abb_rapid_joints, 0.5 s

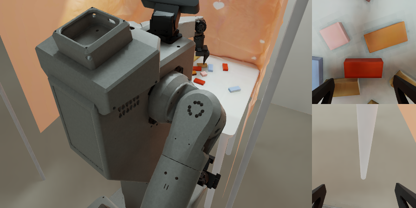R joints 54 -9 7 121 0 -15 -2, 238 -165 -192, 78 14 -61, 18 -98 0, 89. L joints 66 42 -71 -77 -10 -19 91, 662 215 48, -11 -9 -99, -63 78 0, 76. Torso joints -442. Base. Head 22 52. Camera -485 -474 912, 56 49 -67, 66 -76 0
T_ROB_R: MoveAbsJ [53.6,-9.0,7.5,121.0,-0.2,-14.7,-1.5], vmax, fine, tool0;
T_ROB_R: g_MoveTo 89.4;
T_ROB_L: MoveAbsJ [66.3,42.0,-70.7,-77.3,-9.7,-18.6,91.1], vmax, fine, tool0;
T_ROB_L: g_MoveTo 76.4;
Set_torso [-442.4];
Set_base [0.0,0.0,0.0];
Set_head [22.0,51.8];

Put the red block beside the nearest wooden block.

T_ROB_R: g_MoveTo 89.3;
T_ROB_L: MoveAbsJ [69.0,42.6,-77.4,-76.9,-7.8,-18.6,86.8], vmax, fine, tool0;
T_ROB_L: g_MoveTo 77.4;
